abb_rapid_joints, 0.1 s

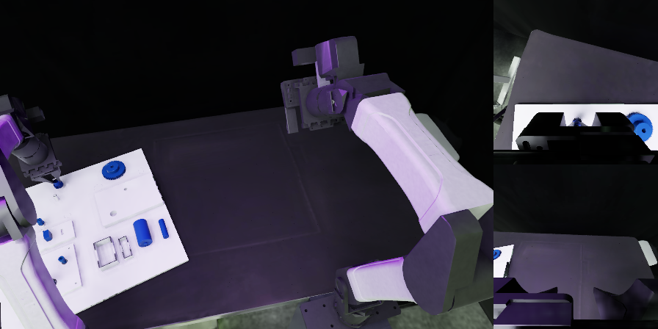R joints 0 72 70 -40 0 0, 336 -249 222, 74 1 -67, 0 -100 -1, 73. L joints 13 128 104 -41 0 0, 478 361 41, 41 10 -91, 22 -98 -1, 12. Camera -131 8 719, 61 -16 -78, -25 -97 0
T_ROB_R: MoveAbsJ [0.3,71.9,70.1,-40.5,-0.3,0.3], vmax, fine, tool0;
T_ROB_R: g_MoveTo 73.1;
T_ROB_L: MoveAbsJ [13.2,127.6,103.6,-41.4,-0.1,0.4], vmax, fine, tool0;
T_ROB_L: g_MoveTo 11.9;

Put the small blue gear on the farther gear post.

T_ROB_R: g_MoveTo 73.2;
T_ROB_L: MoveAbsJ [13.2,127.9,102.5,-40.0,-0.1,0.4], vmax, fine, tool0;
T_ROB_L: g_MoveTo 0.0;
